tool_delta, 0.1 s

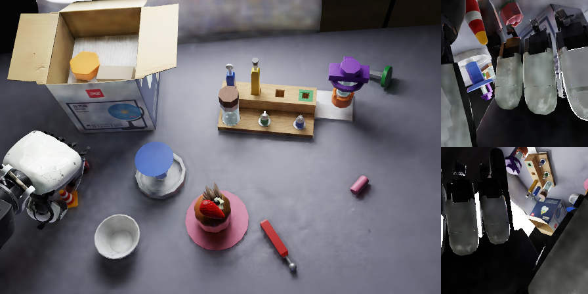R 274 467 214, 0 100 1, 13 1 -99, 93, tips 34 133 69, 38 10 77, 22 73 5, 37 71 -9, 48 71 -25. L -307 698 290, 46 88 -16, 33 0 94, 14, tips 45 -90 67, 44 -49 71, 22 -72 11, 34 -72 -3, 47 -70 -18. Camera 712, -7 88 47, 100 8 0

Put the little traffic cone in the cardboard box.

R500500500500500500500 L500500500500500500490
